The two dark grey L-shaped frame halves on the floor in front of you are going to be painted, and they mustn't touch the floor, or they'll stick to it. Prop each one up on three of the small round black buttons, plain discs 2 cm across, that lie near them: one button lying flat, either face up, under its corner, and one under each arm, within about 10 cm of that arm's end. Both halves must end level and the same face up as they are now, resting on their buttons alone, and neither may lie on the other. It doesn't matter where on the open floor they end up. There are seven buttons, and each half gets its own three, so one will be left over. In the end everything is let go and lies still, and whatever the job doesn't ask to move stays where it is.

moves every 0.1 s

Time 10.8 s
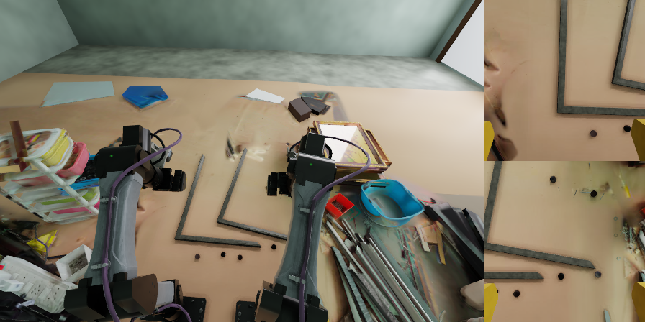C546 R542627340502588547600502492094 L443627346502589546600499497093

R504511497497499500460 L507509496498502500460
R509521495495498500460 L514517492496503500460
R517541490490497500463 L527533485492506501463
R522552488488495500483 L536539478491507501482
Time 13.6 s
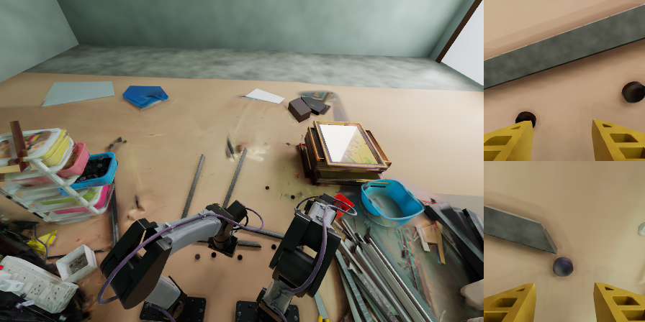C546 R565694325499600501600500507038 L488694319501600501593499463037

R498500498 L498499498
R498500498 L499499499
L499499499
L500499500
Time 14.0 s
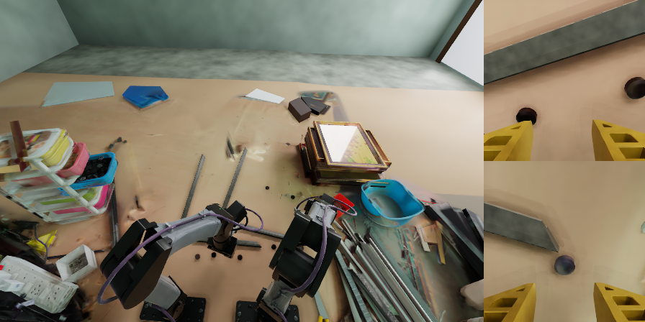C546 R565694325499600500600501507038 L487694318500600500593500463037

hold
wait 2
R500507500 L488499500
R501514500 L476499499
R501518501 L471499497
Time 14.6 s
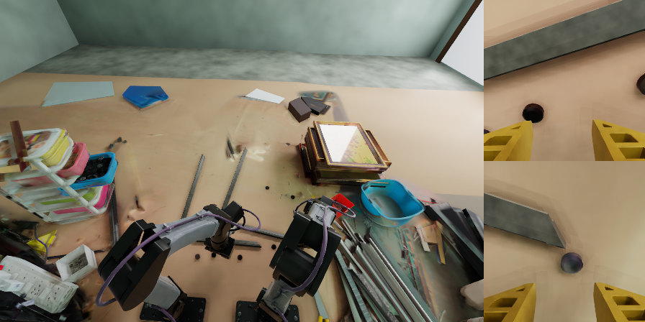C546 R563697323497600497600503507038 L484695318499600498593500464037

R504518506503500498500 L473497499
R507513510504500497500 L484504500502503500500
R508510512505500497500 L492512501501504500500
R508505512505500497500 L496516502501503500500
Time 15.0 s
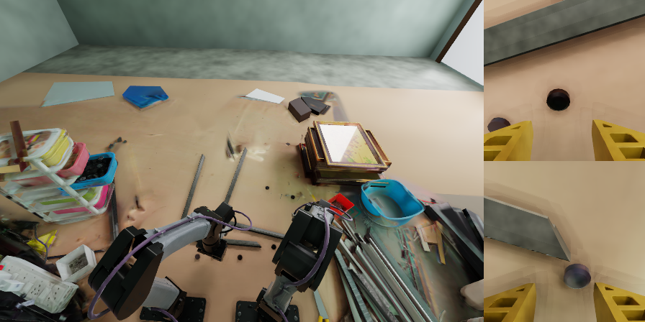C546 R563701322496600497600504507038 L478696316498600497593500464037

R507503510504500497500 L500517507503502499500
R506501509504500497500 L501515510504502498500
R506501508504500497500 L502512511505502498500
R506501508504500498500 L502507511505502498500
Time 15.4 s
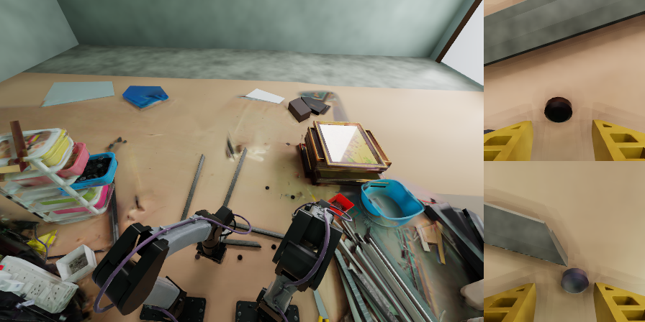C546 R563702323497600497600503507038 L478700315498600496593500463037

R506500508503500498500 L502505511504501498500
R505500507503500498500 L501503510504501499500
R504500505 L501503508503501499500
R503499504 L500502508503501499500
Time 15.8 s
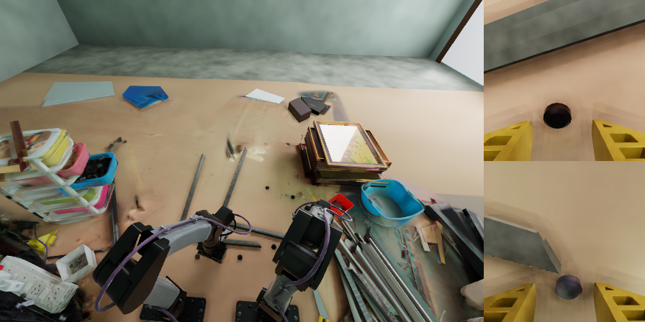C546 R565702324498600500600502507038 L478701316499600497593500463037

R502499502 L500502508503501499500
L500502507
L500502504
L500501502
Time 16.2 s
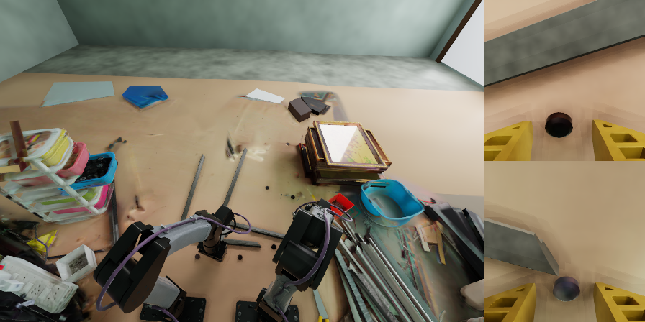C546 R565702325499600500600501507038 L478701317500600499593500462037

hold
hold
hold
hold
R500499501500500500473 L499500500500500500473
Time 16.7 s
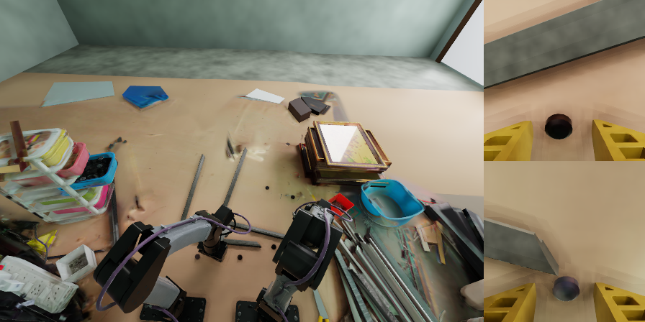C546 R565702325499600500600501507031 L478701318500600500593500462031

R500499501500500500473 L499500500500500500473
R500499501500500500486 L499500500500500500485
R500499501500500500494 L500500500500500500493
R500499501500500500494 L500500500500500500493
R500499501500500500494 L500500500500500500493
R500493500500500500504 L500494500
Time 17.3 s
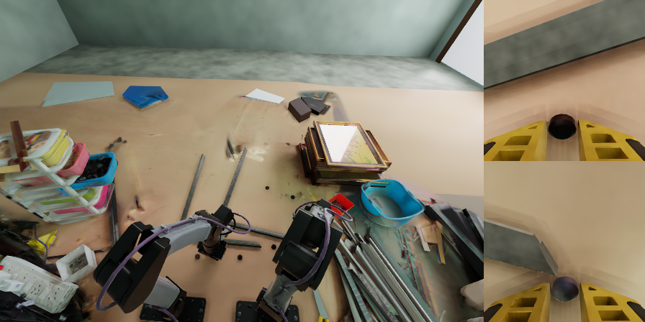C546 R565702325499600500600501507017 L478701318500600500593500462017

R500488500 L500488500
R499475498 L499475500
R498464495499501500500 L498462501500499500490
R496462480499515501500 L479456513501491499490
